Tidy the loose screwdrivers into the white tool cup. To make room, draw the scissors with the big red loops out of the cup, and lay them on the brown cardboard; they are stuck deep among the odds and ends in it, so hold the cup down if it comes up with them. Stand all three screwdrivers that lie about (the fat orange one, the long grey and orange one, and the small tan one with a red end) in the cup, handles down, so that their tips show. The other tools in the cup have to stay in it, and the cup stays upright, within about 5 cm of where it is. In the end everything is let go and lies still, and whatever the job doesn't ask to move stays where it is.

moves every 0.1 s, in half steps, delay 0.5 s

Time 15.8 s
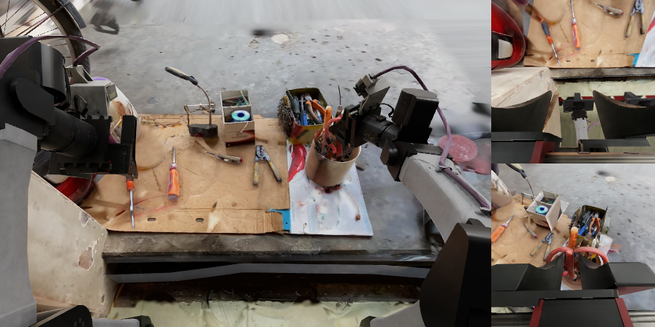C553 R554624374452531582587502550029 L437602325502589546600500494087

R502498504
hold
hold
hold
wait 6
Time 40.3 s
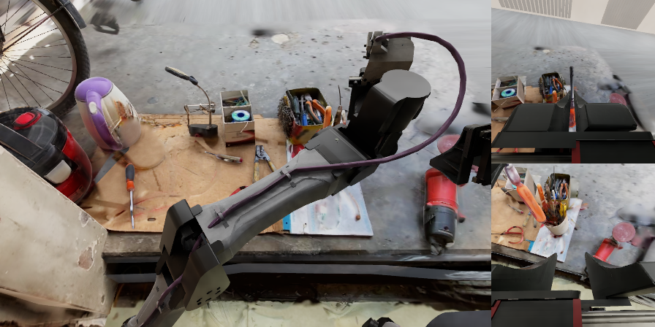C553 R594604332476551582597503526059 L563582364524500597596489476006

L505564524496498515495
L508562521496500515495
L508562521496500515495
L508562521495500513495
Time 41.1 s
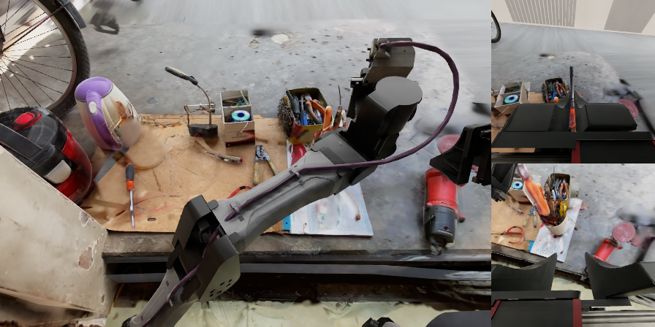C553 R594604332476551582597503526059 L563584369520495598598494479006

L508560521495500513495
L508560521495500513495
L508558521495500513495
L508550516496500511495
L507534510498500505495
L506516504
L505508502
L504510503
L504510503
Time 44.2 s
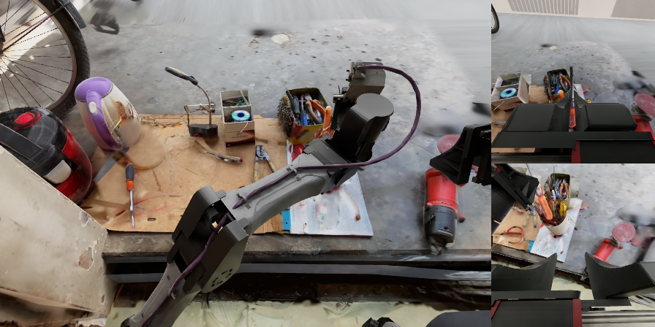C553 R594604332476551582597503526059 L559603377519503598598497482006

L504542503
L502540504
L502536504
L501524502
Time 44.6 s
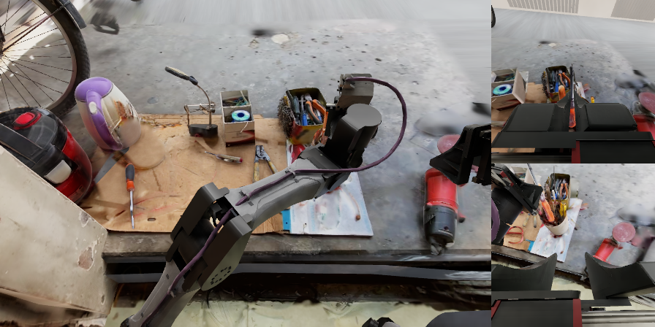C553 R594604332476551582597503526059 L558610378519503598598495481006

L501524502
L503524501
L503524501
L503524501
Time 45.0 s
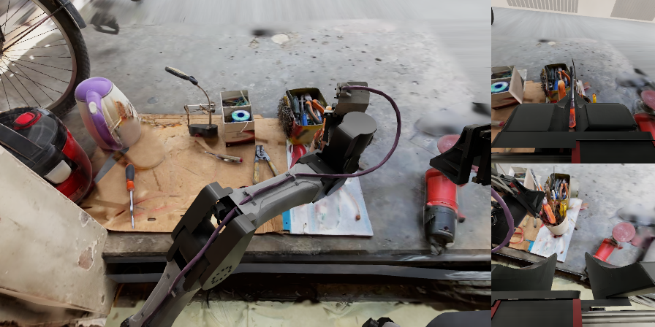C553 R594604332476551582597503526059 L558614378519503598598494481006

L501524502
L503524501
L503522501
L503522501
L503522501
L503522501
L503522501
L503522501
L503522501
L503520501
L504520498
L504520498
L505520497
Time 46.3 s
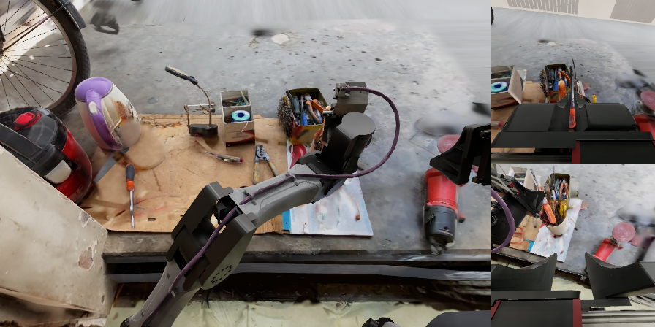C553 R594604332476551582597503526059 L558614379519502598598493481006

L505520497
L505510497497500504517
L503500496497500504517
L502490495497500504514
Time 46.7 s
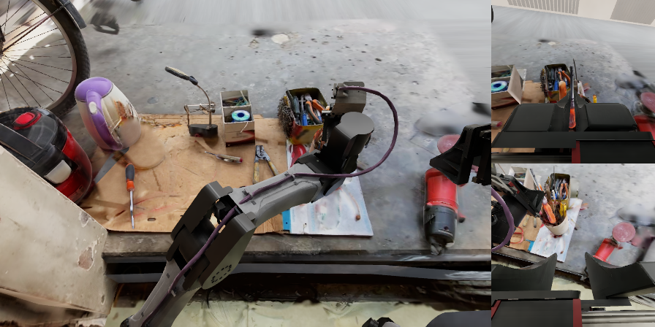C553 R594604332476551582597503526059 L558614379519502598598492481006

L500478491
L498468487500500504511
L497460484500500504510
L490434467504500503505
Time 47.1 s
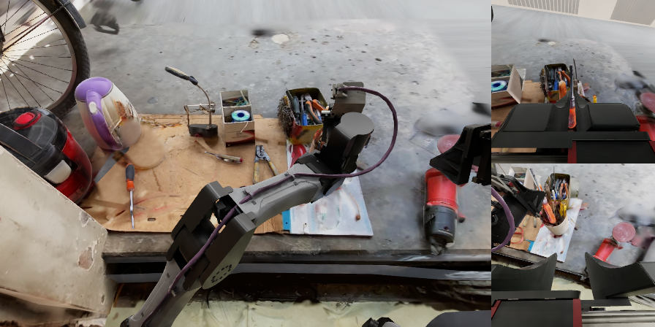C553 R594604332476551582597503526059 L558615379519502598598491481014

L483406448
L451402432502502508540
L426400421497506517540
L391420435492512529537
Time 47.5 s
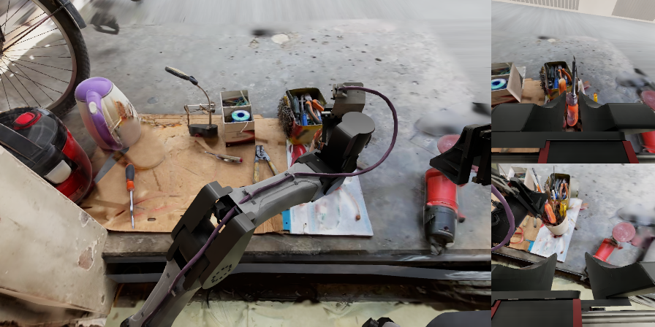C553 R594604332476551582597503526059 L558617379519506598598492481029

L369442455487518537516
L358468469482526545509
L350484480480530550500
L357490476480536550500
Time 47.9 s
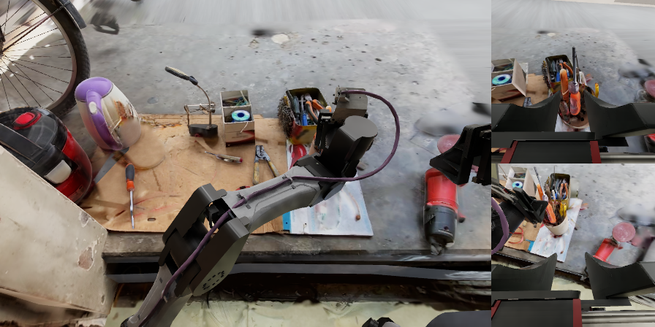C553 R594604332476551582597503526059 L555618372520514597598499480060

L366490472480542550500
L370490470481548547500
L370492470481550547500
L371496472483552546500
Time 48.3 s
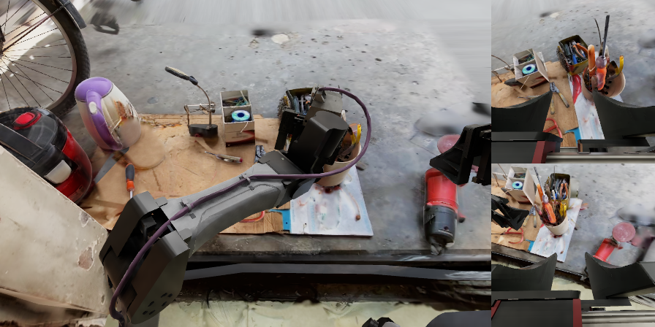C553 R594604332476551582597503526059 L533621364521535591594517472086

L375498472484556545500
L377498476484558544500
L379498477484558541500
L381498480485560538500
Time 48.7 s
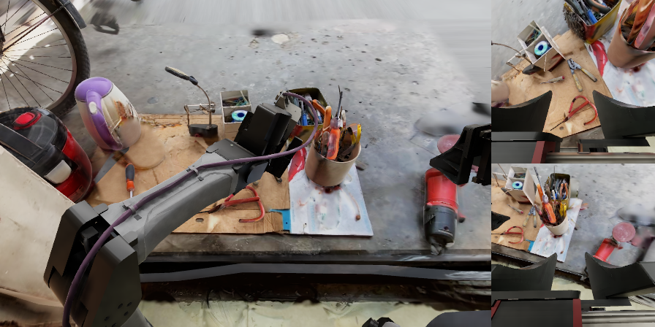C553 R594604332476551582597503526059 L507632360520561577582533453086

L379502481487560537500
L379506484486562536500
L377512485484564537500
L376520487481566534500
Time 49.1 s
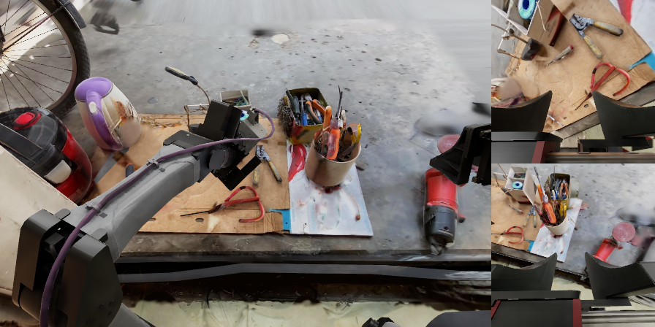C553 R594604332476551582597503526059 L483641354516581557562536431086

L375534490476566534500
L373542491474568533500
L372540493476570532500
L371536496476568532500
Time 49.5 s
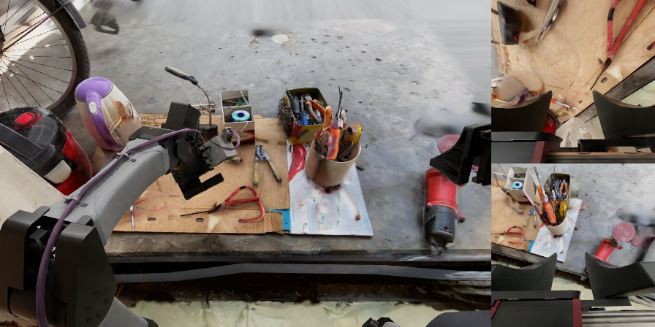C553 R594604332476551582597503526059 L460648348511592538540530414086

L368534498476568532500
L394520503482558527500
L419502511489550523500
L454480520499538516500
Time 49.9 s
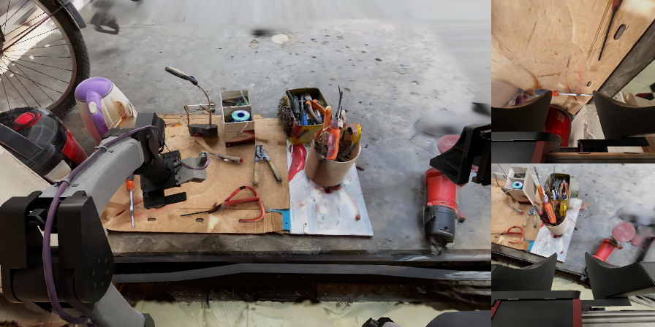C553 R594604332476551582597503526059 L438659342505599516515515402086

L473472522503528512500
L483468524506520508500
L485468525506514508500
L487468524508512507500
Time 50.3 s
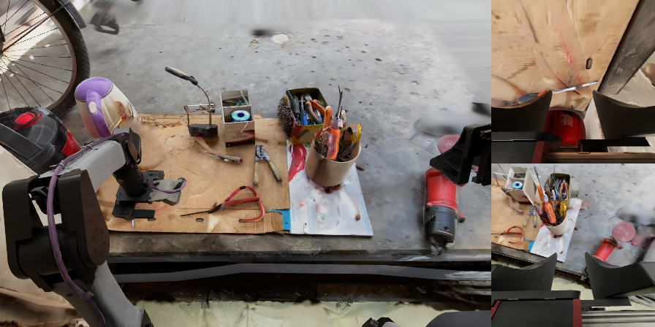C553 R594604332476551582597503526059 L419669337496600499491498400086

L487468524508510507500
L487468524508510507500
L487468524508510507500
L487468524508510507500
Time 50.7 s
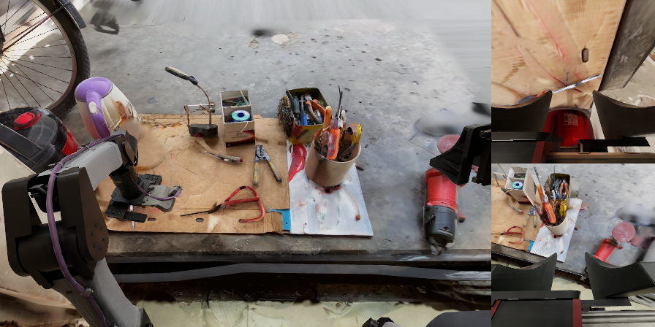C553 R594604332476551582597503526059 L416670337493600496481495402086

L487468524507510505500
L489468523509510505500
L490474520507508505500
L493476517506506504500
L493476517506506504500
L493476517506506504500
L493476517506506504500
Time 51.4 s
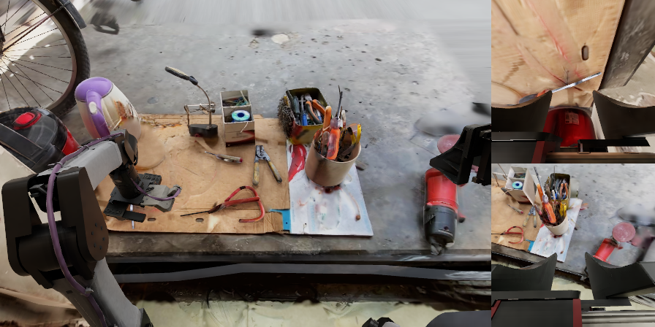C553 R594604332476551582597503526059 L415669337492600497480495402086

L493476517506506504500
L493476517506506504500
L493480512506504504500
L495486507
L497488504
L497488504
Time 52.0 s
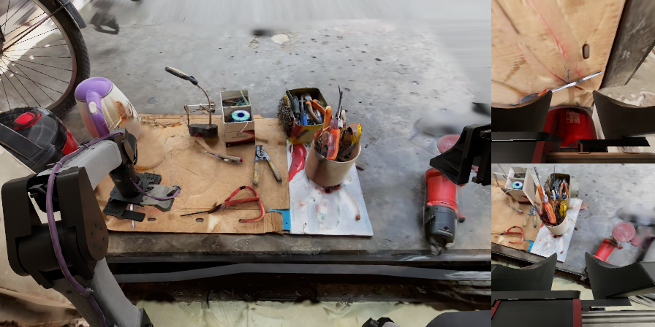C553 R594604332476551582597503526059 L415669338492600497479495402086

L497488504
L499490503
L499488503
L499494503
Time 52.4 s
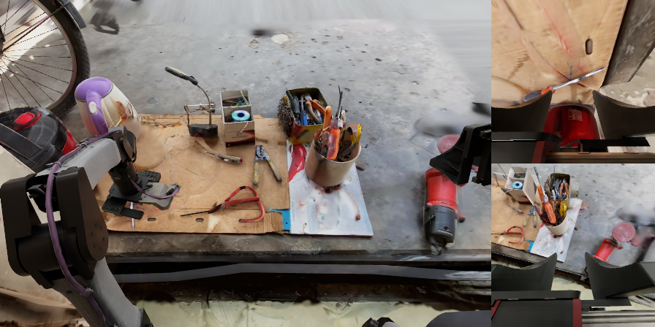C553 R594604332476551582597503526059 L414668339491600498477496403086

L502502504
hold
L502506499
L505512496
L506516495
L506524490
L507528488
L508530485
L508532485
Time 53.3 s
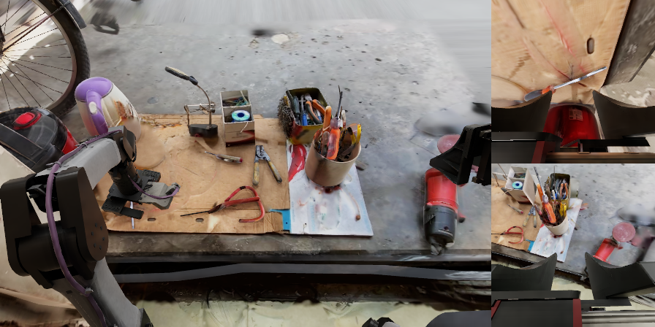C553 R594604332476551582597503526059 L414668340491600500477497403086

L507536483493500499500
L507536483493500499500
L508536480493500499500
L510536480
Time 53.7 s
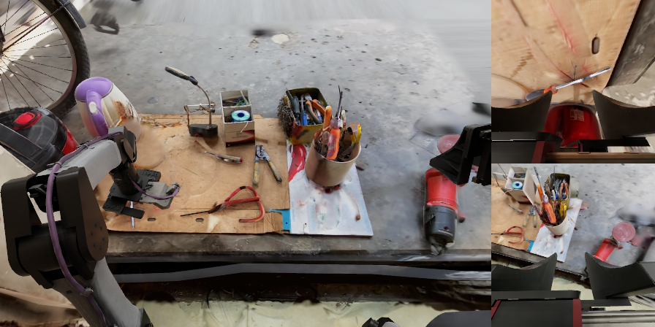C553 R594604332476551582597503526059 L414669341490600502477499403086

L500500500500500500500
L500500500
hold
hold
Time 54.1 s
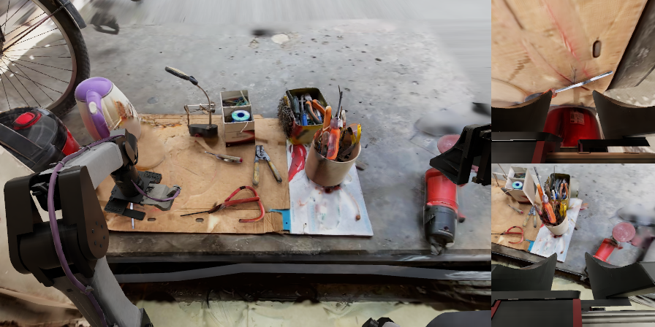C553 R594604332476551582597503526059 L414671341490599501477499403086

L499504498
L501508493499498498500
L502508490
L503514488
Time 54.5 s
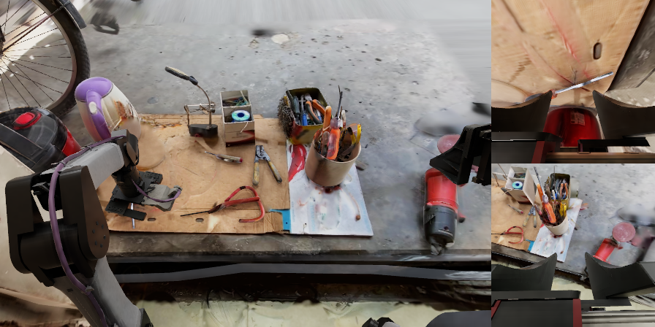C553 R594604332476551582597503526059 L414671341490599502477499403086

L504518485495498498500
L503522483
L505528482
L506534479
L505538478
L500500500500500500500
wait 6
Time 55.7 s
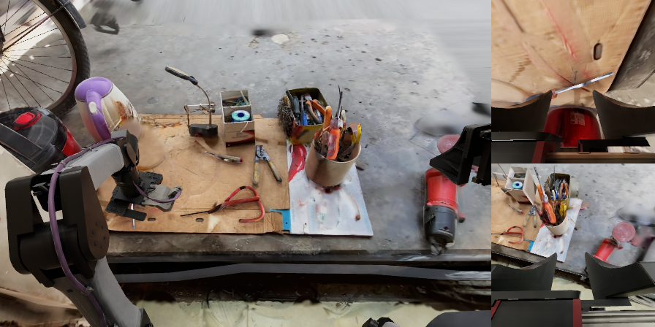C553 R594604332476551582597503526059 L414672341490599503476500403086

hold
hold
hold
L502500495500500500494
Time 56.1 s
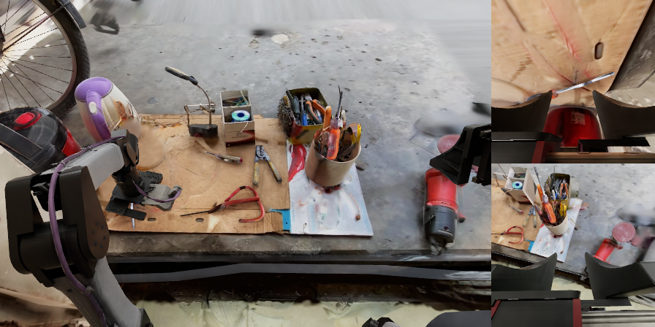C553 R594604332476551582597503526059 L414672342490599503477500403086

L506498490497500499494
L507498488
L508498485
L510498484497498499500
L511498481
L511504481
L508510485
L509514482
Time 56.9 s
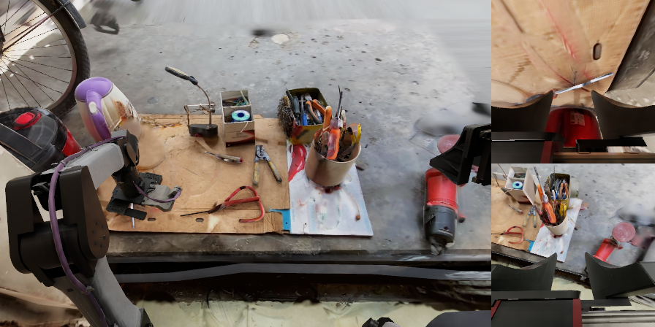C553 R594604332476551582597503526059 L414672341490599502477499403081

L511520481
L511522481
L510524480
L510524480
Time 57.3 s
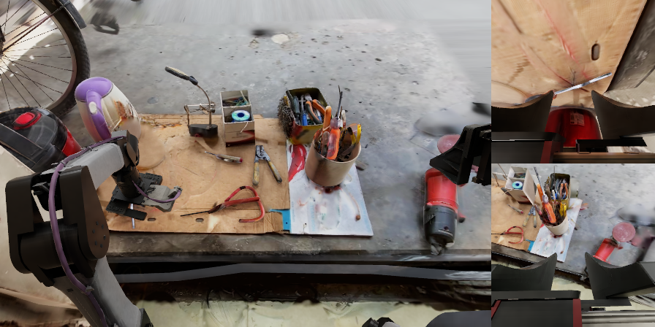C553 R594604332476551582597503526059 L414672340490600501477499403081

L512526479
L511528477
L512530474
L512532474495498498500
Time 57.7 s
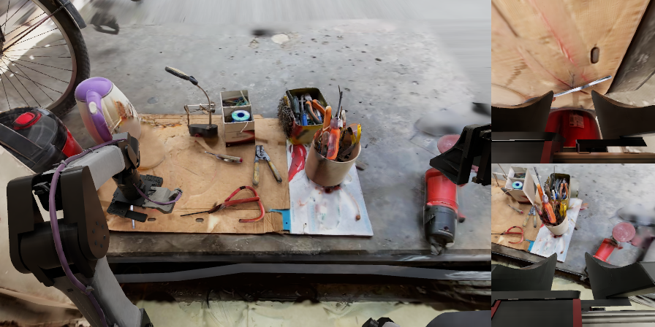C553 R594604332476551582597503526059 L414673340490600501477499403081

L500500500500500500500
L500500500500500500500
hold
hold
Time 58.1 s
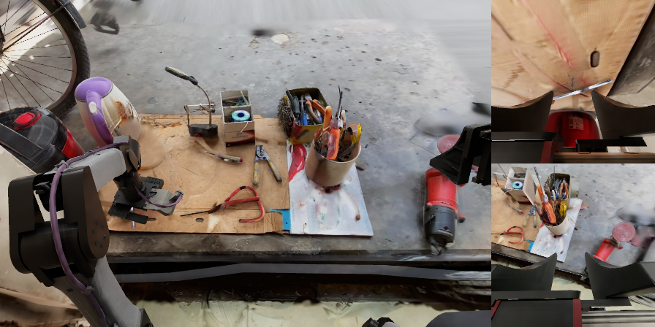C553 R594604332476551582597503526059 L414675340489599502477500403081

hold
L512500501498500496487
L523500502496502495487
L541498511496506491477
L555498517494510487484
L567500527497514484477
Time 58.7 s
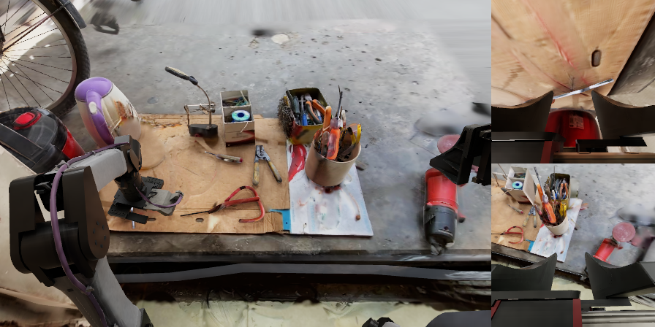C553 R594604332476551582597503526059 L414675340488599503476500403081

L569500533498514483485
L567500536497514481483
L567502541497516481490
L565504546497516481488
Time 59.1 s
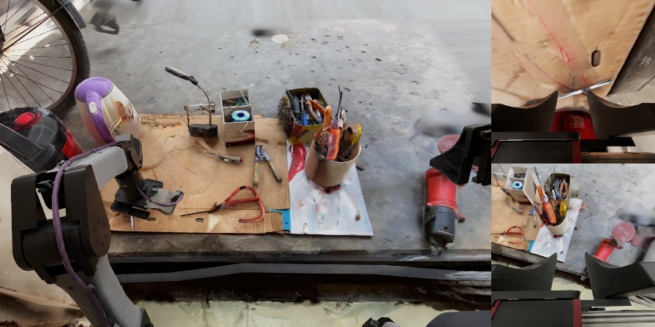C553 R594604332476551582597503526059 L415674340489599500475497403057

L563504547497518479493
L554504543497518481493
L546502535499516485500
L535502521501512488500
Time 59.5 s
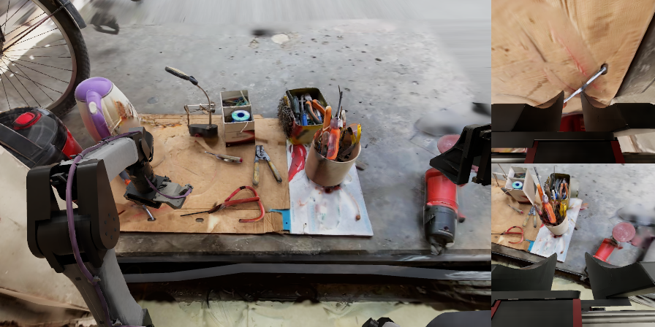C553 R594604332476551582597503526059 L423674345495600498468496405032

L529502510500508491500
L524502504498506492500
L523502502499504494500
L522502500499504494500
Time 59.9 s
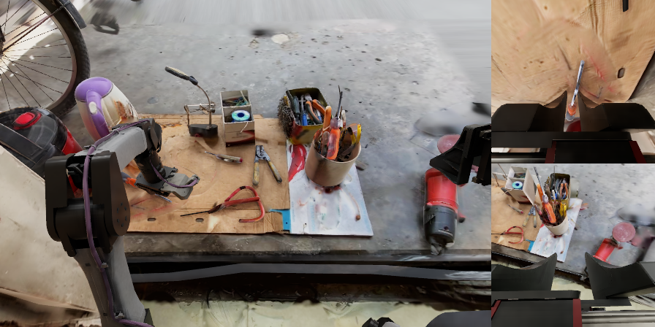C553 R594604332476551582597503526059 L429674353501600496462497408021

L522502500499504494500
L522502500499504494500
L521502501499504494500
L521502501500504496500
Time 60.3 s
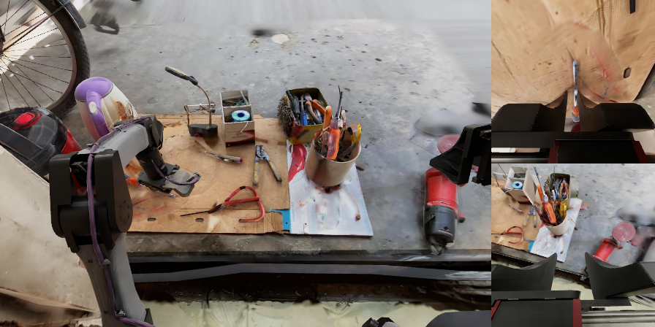C553 R594604332476551582597503526059 L430674354503600496460497409020

L521502501500504496500
L520502499500504496500
L520502499500504496500
L520504499500504496500
L520504499499504494500
L521504497497504495500
L520504499500504496500
L520502499500504496500
L520502499499504494500
L521502497499504494500
L520502499500504496500
L520502499500504496500
L520504499500504496500
L520504499500504496500
L521502497497504495500
L521502497497504495500
L509508496500500496500
L497514490500496496500
L498514487497496495500
L504514485497498495500
L507514483497498495500
L510514484497500495500
L510512484496500495500
L511510486497500495480
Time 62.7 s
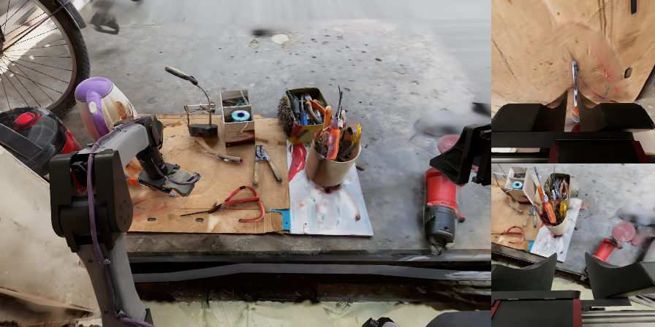C553 R594604332476551582597503526059 L430674355503600496460498408020

L511510486497500495480
L511510486497500495493
L511508486497500495494
L511508486497500495495
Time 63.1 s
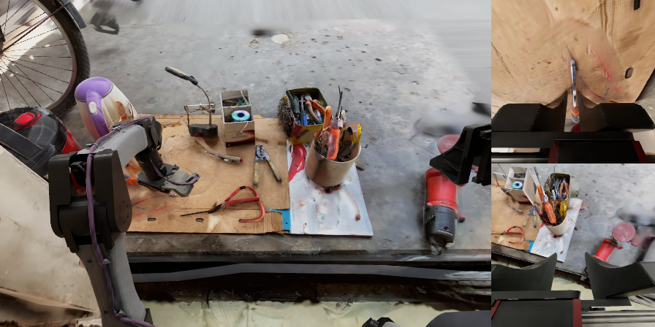C553 R594604332476551582597503526059 L430674355503600497460498408020

L511508486497500495495
L514502487497498495495
L514494487496496493495
L519472489496492493495
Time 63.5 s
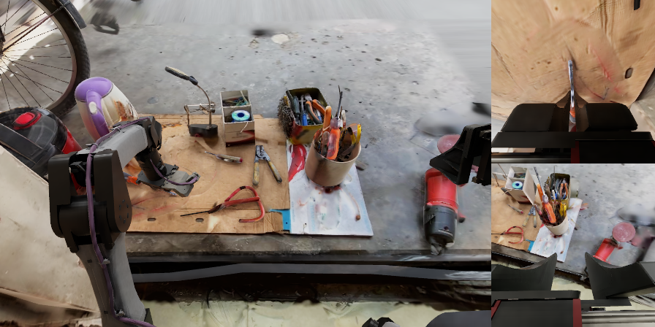C553 R594604332476551582597503526059 L430674355503600496461498408006

L523448493498488492495
L525428501500484491495
L522412518507482492495
L515418526512484497495
L513432522513488498495
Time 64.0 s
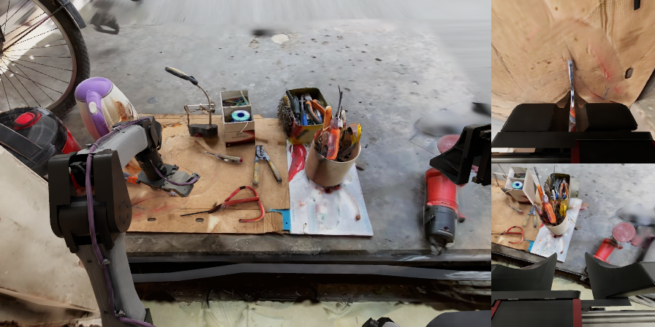C553 R594604332476551582597503526059 L430674354504600496461498408006

L511448517511492499495
L510456515509494500495
L510460515510496502495
L510464515510498502495
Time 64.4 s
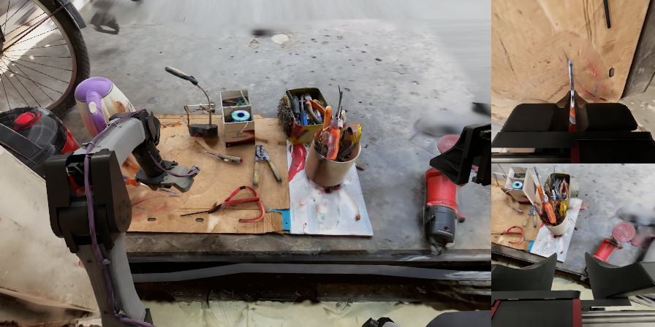C553 R594604332476551582597503526059 L432668351509599490466494406006

L509466513510498502495
L509466513510498502495
L507466514510498502495
L507466514510500502495
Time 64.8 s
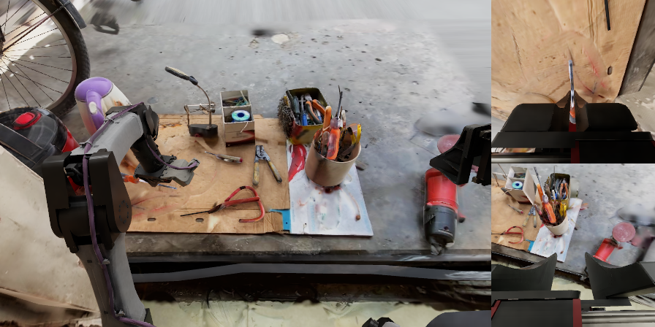C553 R594604332476551582597503526059 L432665352510599491470494405006

L507466514510500502495
L507466514510500502495
L507466514510500502495
L507466514510500502495
L505470511510500502495
L504474507507498501495
L500482504
L499490503
L501492502
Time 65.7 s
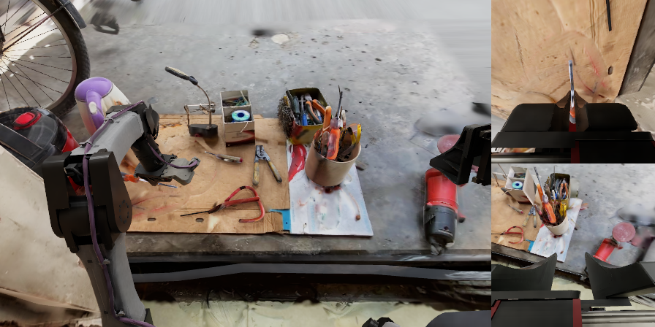C553 R594604332476551582597503526059 L433664353510599492470495405006

L501492502
L501492502
L501494502
L501494502
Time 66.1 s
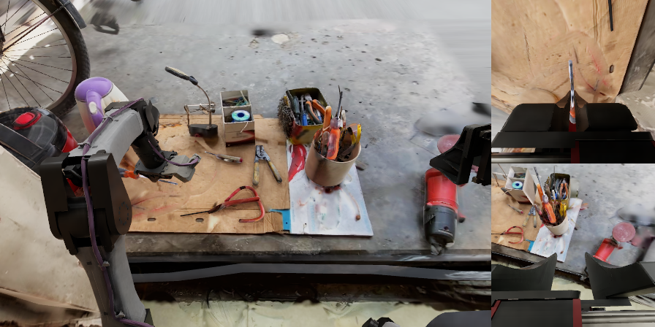C553 R594604332476551582597503526059 L434662354510599495470498404006

L501494502
L501494502
L501494502
L501494502
L516486501505496497495
L532478502507490496495
L570460502514478489495
L599448498518466482495
L624442495522456476495
L633444486517450472495
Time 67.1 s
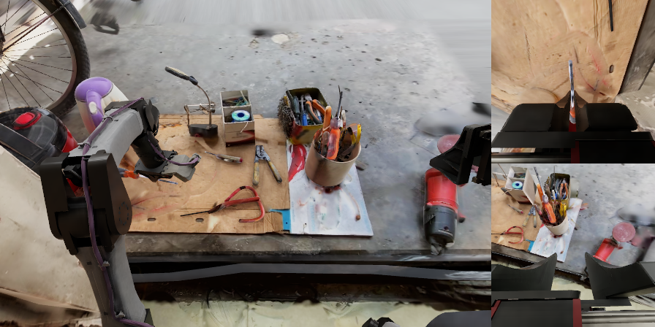C553 R594604332476551582597503526059 L434661354510599495471498404006

L633450482514446469495
L631456481510444466495
L628458480509444464495
L626458481509444464495
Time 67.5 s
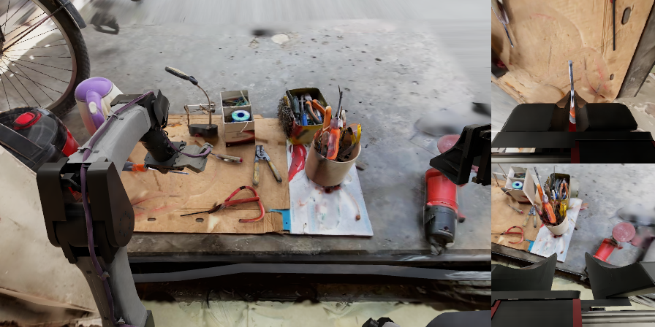C553 R594604332476551582597503526059 L445652357514599508479511403006

L623460482508446463495
L619460484507444465495
L613462489507444465495
L611458495509444464495
